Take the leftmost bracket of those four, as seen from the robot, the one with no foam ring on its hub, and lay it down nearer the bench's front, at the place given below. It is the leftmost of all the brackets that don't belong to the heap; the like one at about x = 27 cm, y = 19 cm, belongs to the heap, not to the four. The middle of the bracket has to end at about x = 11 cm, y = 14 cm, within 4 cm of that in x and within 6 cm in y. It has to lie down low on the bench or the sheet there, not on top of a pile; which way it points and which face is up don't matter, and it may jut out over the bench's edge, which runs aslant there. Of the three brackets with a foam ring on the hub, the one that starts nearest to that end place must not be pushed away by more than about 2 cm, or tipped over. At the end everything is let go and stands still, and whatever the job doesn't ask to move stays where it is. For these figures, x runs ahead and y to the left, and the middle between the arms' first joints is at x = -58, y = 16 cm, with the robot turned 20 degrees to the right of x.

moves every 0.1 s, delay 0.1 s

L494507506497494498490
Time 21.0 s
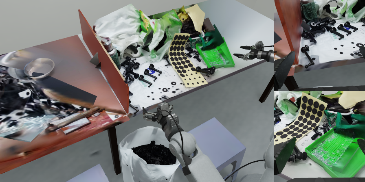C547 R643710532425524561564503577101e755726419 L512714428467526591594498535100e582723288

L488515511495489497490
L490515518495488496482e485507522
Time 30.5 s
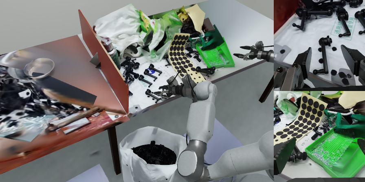C547 R643710532425524561564503577101e755726419 L522730466434553553562500578049e548713343

hold
hold
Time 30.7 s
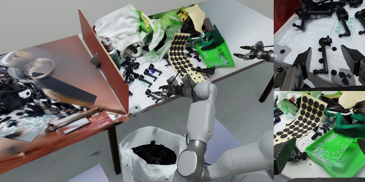C547 R643710532425524561564503577101e755726419 L522730466434553553562500578049e548713343

hold
hold
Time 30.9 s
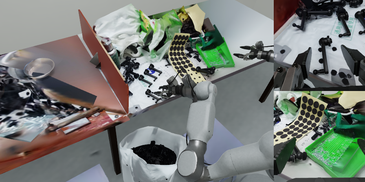C547 R643710532425524561564503577101e755726419 L522730466434553553562500578049e548713343

hold
hold
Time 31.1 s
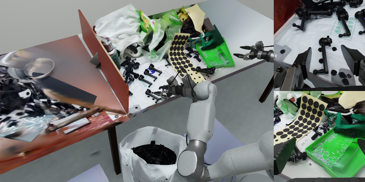C547 R643710532425524561564503577101e755726419 L522730466434553553562500578049e548713343

done
